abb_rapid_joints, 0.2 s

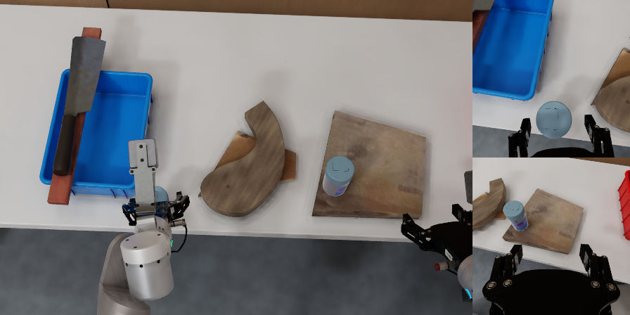R joints -3 42 8 -122 52 61 -6, 465 -293 196, 74 19 -64, 25 -97 -1, 72. L joints -11 -5 15 -101 -45 58 58, 506 145 89, 64 11 -76, 20 -98 2, 72. Camera 115 -13 1123, 42 2 -91, 5 -100 0
T_ROB_R: MoveAbsJ [-2.7,42.1,8.2,-122.0,52.4,61.5,-5.8], vmax, fine, tool0;
T_ROB_R: g_MoveTo 72.4;
T_ROB_L: MoveAbsJ [-11.4,-4.6,15.5,-101.4,-44.8,58.0,58.4], vmax, fine, tool0;
T_ROB_L: g_MoveTo 72.4;

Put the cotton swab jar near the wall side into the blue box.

T_ROB_L: MoveAbsJ [-13.3,-0.4,18.4,-96.9,-47.2,53.8,57.8], vmax, fine, tool0;
T_ROB_L: g_MoveTo 69.1;
